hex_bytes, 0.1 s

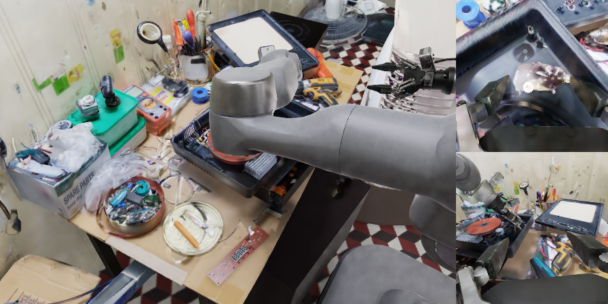R 386 611 819, -90 22 37, 37 -4 93, 88. L 91 756 873, -10 83 55, 97 -3 22, 88. Camera 833, 0 74 67, 100 0 0

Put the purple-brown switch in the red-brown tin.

8008008008008008000007FE7FC7FF8008008000CF
